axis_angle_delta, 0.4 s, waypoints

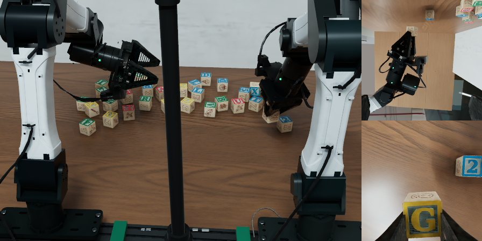R 343 -205 102, 34 17 -92, 41 -91 -2, 30. L 357 83 193, 5 -96 -29, 100 6 -2, 93. Camera -615 -44 695, 83 5 -55, 7 -100 0

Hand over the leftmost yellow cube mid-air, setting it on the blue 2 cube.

right position: 0.3 -1.6 -1.0; rotation: -0.47 0.27 -0.84 3.0; gripper: 2.0
left position: 0.0 0.0 0.0; rotation: -0.68 -0.10 -0.73 0.1; gripper: 9.3
